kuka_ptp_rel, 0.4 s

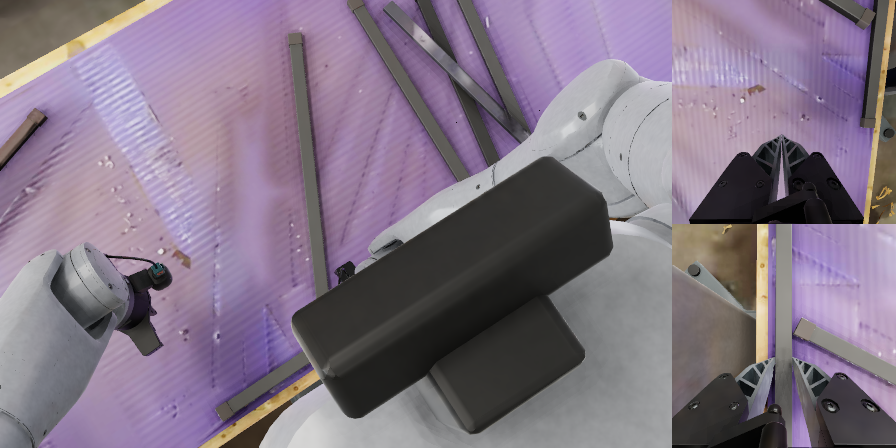R joints -67 -73 -20 -58 24 23 3, 114 -18 16, -1 25 -97, 100 2 0, 20. L joints 62 -51 -9 -65 3 22 -35, 283 223 85, 1 -9 -100, -100 -3 0, 0. Camera 59 53 1147, 17 -11 -98, -54 -84 0

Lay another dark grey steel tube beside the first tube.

R: PTP_REL {A1 0.03, A2 0.24, A3 0.09, A4 -0.07, A5 0.07, A6 -0.26, A7 0.10}
R: GRIP(34.7)
